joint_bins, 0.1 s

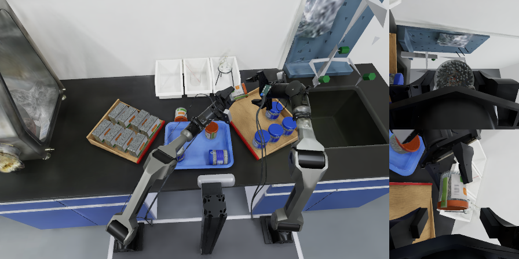R joints -8 109 -105 42 58 38, 507 -237 283, 61 49 -62, 55 30 78, 83. L joints -35 151 -126 27 -40 56, 542 -164 226, 58 -77 27, -7 28 96, 60. Camera -174 33 1032, 55 -2 -83, -5 -100 -1

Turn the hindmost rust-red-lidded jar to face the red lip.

128 128 128 128 128 128 254 128 128 128 130 128 126 123
